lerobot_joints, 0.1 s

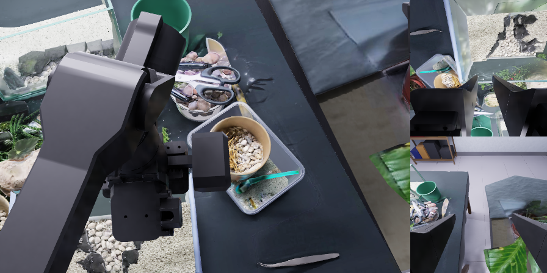R joints 1 70 73 -43 1 1, 355 -307 281, 77 0 -64, -1 -100 0, 86. L joints -36 108 106 -84 2 161, 291 88 177, 4 -8 -100, 31 95 -6, 22. Camera 90 96 718, 40 -15 -91, -35 -94 0
{"right_j1.pos": 1.0, "right_j2.pos": 69.6, "right_j3.pos": 73.0, "right_j4.pos": -42.8, "right_j5.pos": 1.0, "right_j6.pos": 1.0, "right_grip.pos": 100, "left_j1.pos": -36.4, "left_j2.pos": 107.6, "left_j3.pos": 105.8, "left_j4.pos": -83.7, "left_j5.pos": 2.1, "left_j6.pos": 161.4, "left_grip.pos": 26}

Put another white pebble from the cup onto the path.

{"right_j1.pos": 1.0, "right_j2.pos": 69.6, "right_j3.pos": 73.0, "right_j4.pos": -42.8, "right_j5.pos": 1.0, "right_j6.pos": 1.0, "right_grip.pos": 100, "left_j1.pos": -37.4, "left_j2.pos": 109.8, "left_j3.pos": 109.7, "left_j4.pos": -84.9, "left_j5.pos": 2.0, "left_j6.pos": 161.4, "left_grip.pos": 25}
